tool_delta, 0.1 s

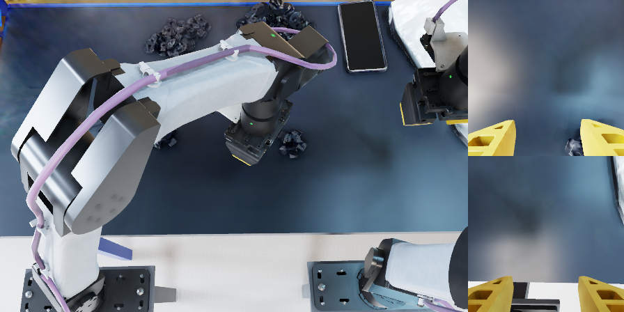R 276 558 250, 1 100 0, 100 -1 3, 45. L 19 659 253, -5 100 -4, 53 6 85, 42. Camera 701, -3 95 32, 100 3 0

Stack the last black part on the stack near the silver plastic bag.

R500500500500500500501 L571466484493498499501
